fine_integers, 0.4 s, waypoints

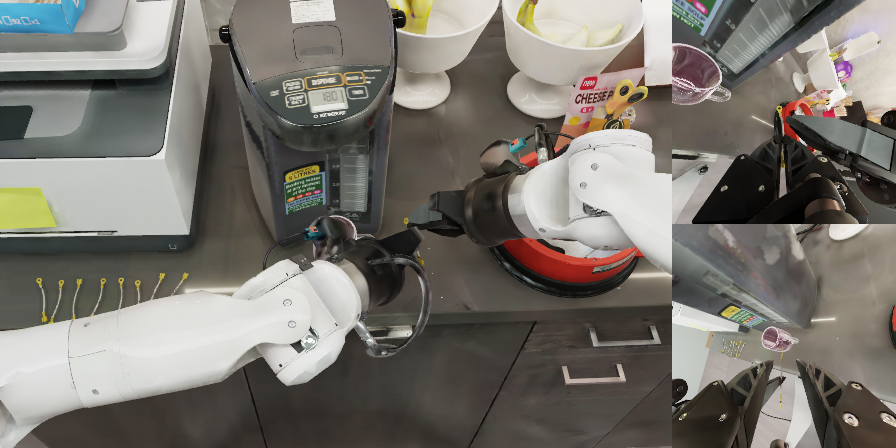R 498 -124 162, 39 57 -73, 14 -82 -56, 26. L 467 -108 156, 63 -60 -50, 8 -58 81, 2. Camera 17 12 869, 57 -3 -82, -6 -100 0
49793,-12429,16193,-24643,-220,-5563,2634,46657,-10766,15551,21183,4717,7016,151

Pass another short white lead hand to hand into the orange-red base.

50063,-11682,15477,-24588,-40,-5487,2708,46739,-11281,15872,21033,4821,7084,0
